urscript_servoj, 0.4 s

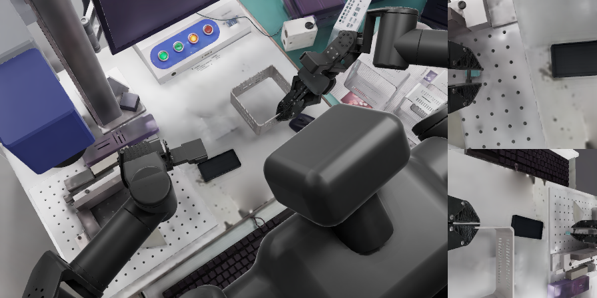R joints -13 -75 38 -111 -28 6 53, 341 -198 96, -1 70 -71, 100 1 -1, 3. L joints 134 135 103 -122 -39 59 -88, 355 155 50, 0 0 -100, -97 22 0, 20. Camera 3 209 1117, 31 -21 -93, -57 -82 0
servoj([-0.2184, -1.3061, 0.6601, -1.9311, -0.4834, 0.0971, 0.9262]) # right
rq_move(248) # right
servoj([2.3347, 2.3512, 1.8032, -2.1258, -0.6843, 1.0366, -1.5432]) # left
rq_move(209) # left

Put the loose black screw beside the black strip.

rq_move(255) # right
servoj([2.1612, 2.6583, 1.5759, -2.0097, -0.6699, 1.1230, -1.5537]) # left
rq_move(225) # left
